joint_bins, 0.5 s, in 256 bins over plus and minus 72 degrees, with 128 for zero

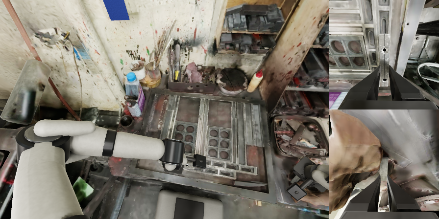R joints -67 73 -102 -93 -43 -10 -30, 307 -400 -3, 16 -15 -98, 66 75 -1, 15. L joints -71 44 -96 -127 35 65 -18, 262 92 55, -1 2 -100, -100 0 1, 20. Camera 123 43 735, 48 17 -86, 17 -98 -10

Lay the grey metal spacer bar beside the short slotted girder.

114 136 128 117 130 118 119 0 144 112 140 128 146 148 152 0
